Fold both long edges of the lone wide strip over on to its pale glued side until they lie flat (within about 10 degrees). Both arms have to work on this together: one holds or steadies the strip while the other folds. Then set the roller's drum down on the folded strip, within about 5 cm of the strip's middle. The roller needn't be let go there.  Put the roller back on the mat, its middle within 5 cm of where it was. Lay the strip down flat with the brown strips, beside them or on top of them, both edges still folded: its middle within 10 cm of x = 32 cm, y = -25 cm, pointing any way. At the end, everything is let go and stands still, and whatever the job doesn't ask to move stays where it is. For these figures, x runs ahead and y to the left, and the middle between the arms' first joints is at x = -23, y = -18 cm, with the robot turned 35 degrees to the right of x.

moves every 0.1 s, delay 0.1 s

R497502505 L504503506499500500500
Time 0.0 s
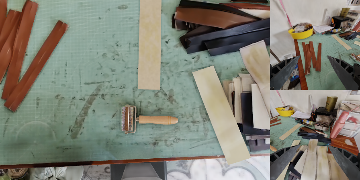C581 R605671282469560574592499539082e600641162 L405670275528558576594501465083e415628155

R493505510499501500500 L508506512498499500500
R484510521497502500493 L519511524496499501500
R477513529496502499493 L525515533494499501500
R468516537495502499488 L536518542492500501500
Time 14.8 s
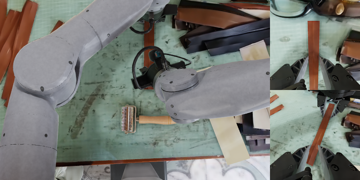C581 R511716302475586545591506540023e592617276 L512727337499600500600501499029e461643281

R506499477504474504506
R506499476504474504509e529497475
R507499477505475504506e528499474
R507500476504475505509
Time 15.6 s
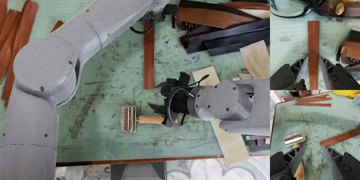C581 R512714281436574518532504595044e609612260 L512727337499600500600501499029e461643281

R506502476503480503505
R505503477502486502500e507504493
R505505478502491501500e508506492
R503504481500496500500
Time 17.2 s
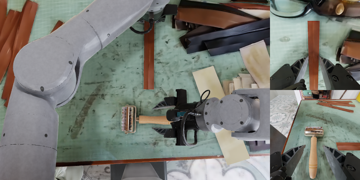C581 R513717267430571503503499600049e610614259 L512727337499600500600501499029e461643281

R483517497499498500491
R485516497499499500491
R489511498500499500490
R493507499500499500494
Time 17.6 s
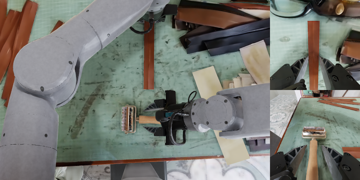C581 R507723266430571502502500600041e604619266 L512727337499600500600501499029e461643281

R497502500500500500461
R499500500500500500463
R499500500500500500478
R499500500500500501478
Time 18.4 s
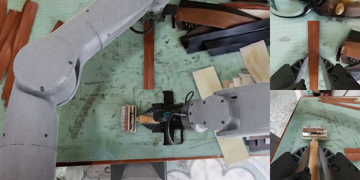C581 R506724266430571501501500600023e603619268 L512727337499600500600501499029e461643281

R499484506
R499489504
R499495502e504500496
R499498499
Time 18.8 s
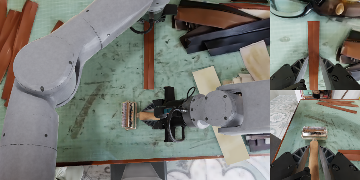C581 R506719268430571501502500600023e605616266 L512727337499600500600501499029e461643281

R498498499
R498498499
R498498499
R498498499
hold
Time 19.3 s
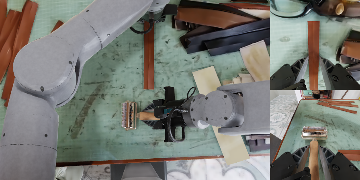C581 R506719268429571501502500600023e605617265 L512727337499600500600501499029e461643281

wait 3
R501499504499503499490
R502499508499506498490
R504498519499512496490
R506497525498516495490
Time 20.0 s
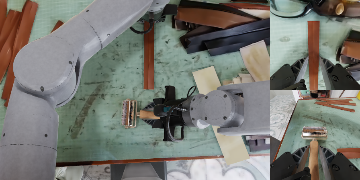C581 R507719270431572505508502600023e606617265 L512727337499600500600501499029e461643281

R508495532498521494490
R509494535497524493490
R508493537497524493490
R508493537497524493490
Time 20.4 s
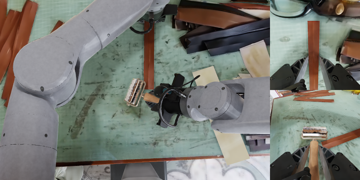C581 R510718283443579521540505592023e607616264 L512727337499600500600501499029e461643281

R508494536497524493490e495504506
R509496536497523492490e491505510
R508497535497522493490
R507498534498520494490
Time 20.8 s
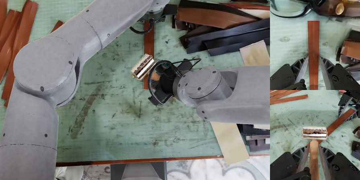C581 R514716297462586533570504571023e604617266 L512727337499600500600501499029e461643281

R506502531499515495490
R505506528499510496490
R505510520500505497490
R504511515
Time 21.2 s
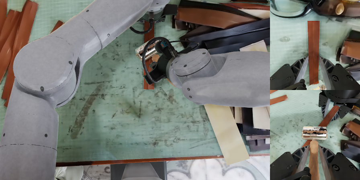C581 R516717308474589538583501556023e599618271 L512727337499600500600501499029e461643281

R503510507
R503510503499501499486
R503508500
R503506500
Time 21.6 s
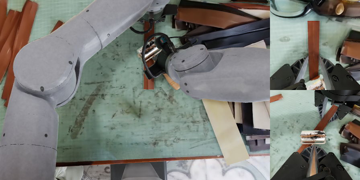C581 R517720312475589539584500555000e597619272 L512727337499600500600501499029e461643281

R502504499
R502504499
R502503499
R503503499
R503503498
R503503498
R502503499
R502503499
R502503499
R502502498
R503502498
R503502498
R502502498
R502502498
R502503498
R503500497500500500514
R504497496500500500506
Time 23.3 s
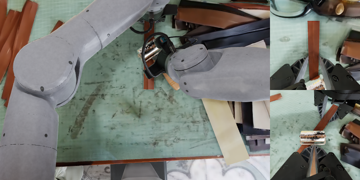C581 R517720312475589539584500555001e597619272 L512727337499600500600501499029e461643281

R506493491503500502508
R506490488506500504500
R509490485509500506523
R511490483512500508520
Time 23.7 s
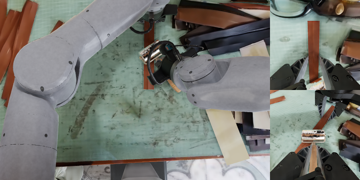C581 R519718308471585544583499556014e602620268 L512727337499600500600501499029e461643281

R512494481511500508527
R511497481510501508518
R508498487507501506515
R506499490504501504507
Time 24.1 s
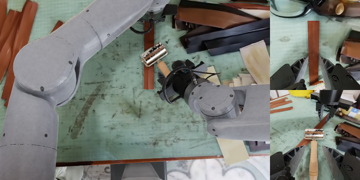C581 R523716302462573557583499556046e611623260 L512727337499600500600501499029e461643281

R502498497503501502500
R501499499
R499497501
R498497501
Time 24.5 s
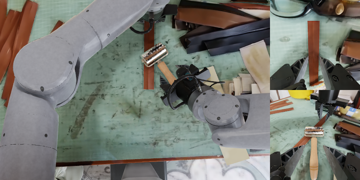C581 R524716300461571559583499556051e613624257 L512727337499600500600501499029e461643281

R499497501
R499497502
R499497501
R499498501
R499498501
R500499501
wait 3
R499504501
R498507503500499500500
R496514506499498500496
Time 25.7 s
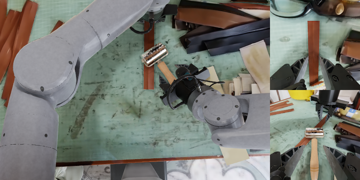C581 R524716300461570559583500556051e612625258 L512727337499600500600501499029e461643281

R494518509
R494518510500499500490
R493516508500499500492
R494512505499500499492
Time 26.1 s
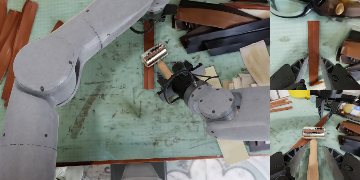C581 R522722304460570559582500557043e609627262 L512727337499600500600501499029e461643281

R496508503499500499495
R498503501500500500461
R500502500500500500463
R500502500500500500478
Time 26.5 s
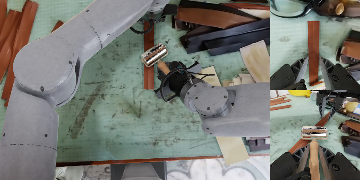C581 R520724305460571558582500557022e607628265 L512727337499600500600501499029e461643281

R500502500500500500478
R501502500500500500478
R500496501
R499490503
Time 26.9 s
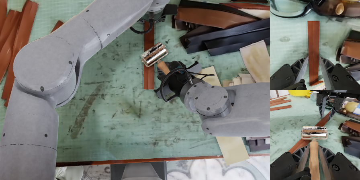C581 R520724306460570559582500557023e607628265 L512727337499600500600501499029e461643281

R498486505
R496482507
R497488505
R497493503
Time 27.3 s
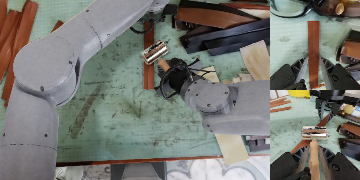C581 R520720307461571558582500557023e607626264 L512727337499600500600501499029e461643281

R498497501
R498497501
R498497502
R498497502
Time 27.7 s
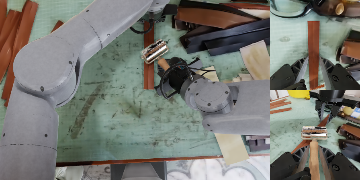C581 R520720307460571558582500557023e608626264 L512727337499600500600501499029e461643281

R499497501
hold
hold
hold
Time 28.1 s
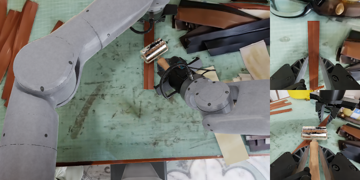C581 R520719307460571558582500557023e608626264 L512727337499600500600501499029e461643281

hold
R500498500497500498490
R500497500494500496490
R498492502491501494490
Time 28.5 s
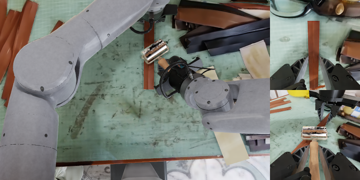C581 R520719307462574556583500556023e607624264 L512727337499600500600501499029e461643281

R497490503487501491490
R495491509488500491490
R494495515491500492490
R494503514495500495490
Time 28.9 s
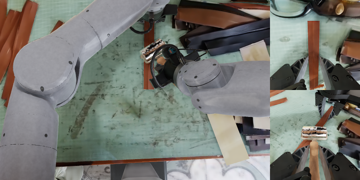C581 R519717307472587541584501555023e603619268 L512727337499600500600501499029e461643281

R494508513498500497490
R497511506
R498509502
R499507500
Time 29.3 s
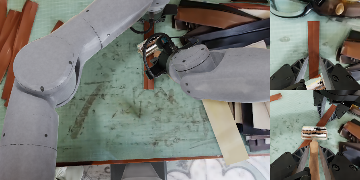C581 R517719311476589538584499555023e598619272 L512727337499600500600501499029e461643281

R501505500
R501503500
R501503500
R501502500
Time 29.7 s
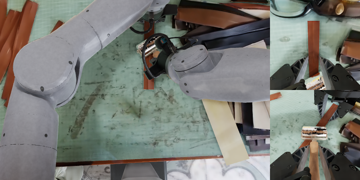C581 R517720311475589538584499555023e597619273 L512727337499600500600501499029e461643281

R501502499
R501502499
R501502500
R501502500
R501501499
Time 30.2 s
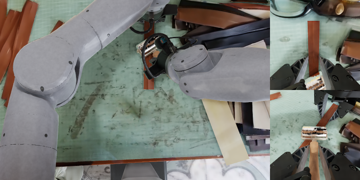C581 R517721312475589538584499555023e597620273 L512727337499600500600501499029e461643281

R502501499
R502501499
R501501499
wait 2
R501502499
R501503499
R501504500
R501504500
hold
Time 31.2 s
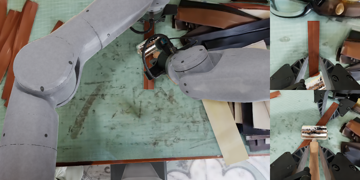C581 R517722311476589538584500555023e597620273 L512727337499600500600501499029e461643281

hold
hold
R499499502
R499499502
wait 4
R499495499
R499492499
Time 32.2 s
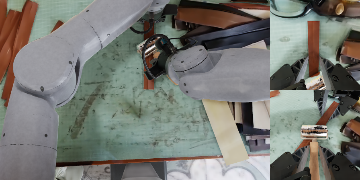C581 R518722311476589538584499555023e597620273 L512727337499600500600501499029e461643281

R498482497
R496474496
R494471492501496502490 L500498499
R494472488502493502490 L499495498
